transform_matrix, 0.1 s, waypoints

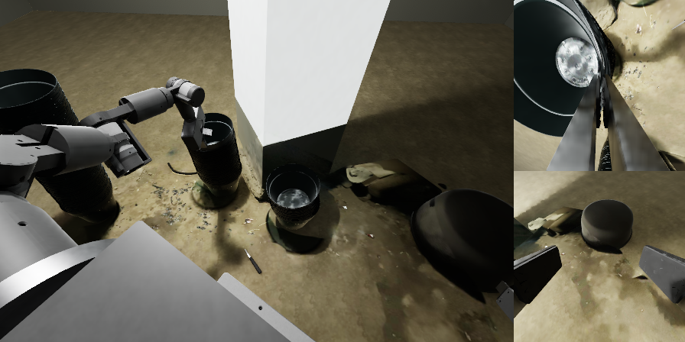R 630 -397 448, 76 0 -65, -3 -100 -4, 86. L 601 645 414, 22 5 -97, -81 -55 -21, 1. Base. Head 35 50. Camera 137 46 1100, 53 38 -76, 58 -81 0
right matrix: 0.646 -0.033 0.762 0.630 -0.049 -0.999 -0.002 -0.397 0.761 -0.037 -0.647 0.448; gripper: 0.086
left matrix: 0.547 -0.809 0.218 0.601 -0.834 -0.550 0.050 0.645 0.080 -0.209 -0.975 0.414; gripper: 0.001
base: 0.000 0.000 0.000
head: 0.615 0.868

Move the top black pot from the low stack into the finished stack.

right matrix: 0.646 -0.034 0.762 0.630 -0.050 -0.999 -0.002 -0.397 0.761 -0.037 -0.647 0.448
left matrix: 0.545 -0.808 0.223 0.602 -0.834 -0.549 0.050 0.645 0.082 -0.213 -0.974 0.409; gripper: 0.000
